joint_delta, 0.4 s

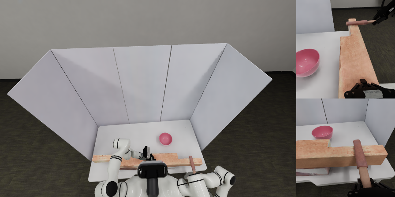R joints 7 68 133 -101 -66 94 -199, 103 -398 160, 67 -2 -74, -3 -100 -1, 24. L joints -93 -99 -140 79 87 -39 -183, 253 -53 157, -2 -71 -70, -100 2 0, 0. Camera -77 34 1421, 66 -4 -75, -5 -100 1

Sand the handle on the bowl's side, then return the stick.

R507472486542489479561476 L498499502500500504498500
